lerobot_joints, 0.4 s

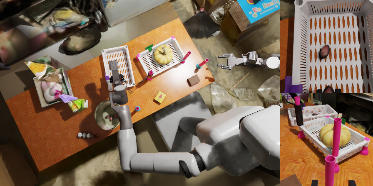R joints 56 93 -110 -109 56 -39 20, 323 -233 165, 55 79 -26, 82 -57 0, 43. L joints -28 52 34 -90 -58 55 6, 541 342 93, 57 -11 -82, -27 -96 -6, 18. Camera 280 312 1258, 8 -4 -100, -46 -89 0
{"right_j1.pos": 55.5, "right_j2.pos": 93.3, "right_j3.pos": -110.0, "right_j4.pos": -108.6, "right_j5.pos": 55.6, "right_j6.pos": -39.2, "right_j7.pos": 19.7, "right_grip.pos": 62, "left_j1.pos": -27.9, "left_j2.pos": 52.4, "left_j3.pos": 34.3, "left_j4.pos": -90.1, "left_j5.pos": -58.4, "left_j6.pos": 55.2, "left_j7.pos": 6.3, "left_grip.pos": 25}

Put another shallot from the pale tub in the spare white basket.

{"right_j1.pos": 55.5, "right_j2.pos": 93.3, "right_j3.pos": -110.0, "right_j4.pos": -108.6, "right_j5.pos": 55.6, "right_j6.pos": -39.2, "right_j7.pos": 19.7, "right_grip.pos": 63, "left_j1.pos": -44.3, "left_j2.pos": 38.8, "left_j3.pos": 50.6, "left_j4.pos": -64.4, "left_j5.pos": -48.0, "left_j6.pos": 50.9, "left_j7.pos": -5.9, "left_grip.pos": 0}
